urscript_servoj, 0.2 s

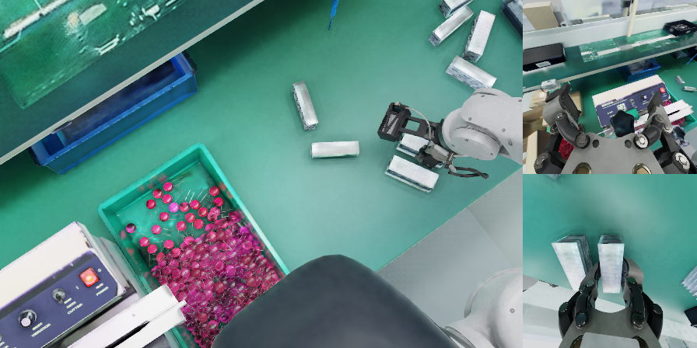R joints 12 1 -48 -104 -22 -6 37, 260 -445 28, 16 9 -98, 49 -87 0, 36. L joints 91 -55 -154 -121 1 -29 -79, 355 449 490, 90 -35 -25, -37 -93 0, 121. Camera 181 6 1281, 17 -12 -98, -58 -82 0
servoj([0.2127, 0.0219, -0.8442, -1.8220, -0.3783, -0.1003, 0.6370]) # right
rq_move(180) # right
servoj([1.5797, -0.9636, -2.6817, -2.1199, 0.0179, -0.5053, -1.3862]) # left
rq_move(0) # left

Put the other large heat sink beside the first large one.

rq_move(147) # right
